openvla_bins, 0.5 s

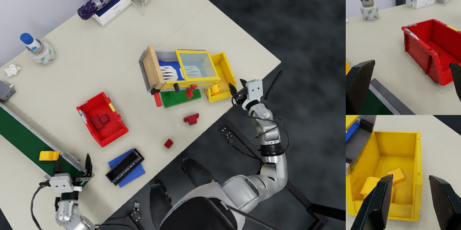R 232 -116 780, -35 -77 53, 93 -34 12, 41. L -321 140 694, -8 -91 41, 100 -6 6, 82. Camera 823, 0 -26 -96

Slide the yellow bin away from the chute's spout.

129 124 135 125 131 134 125 128 128 128 128 128 128 255
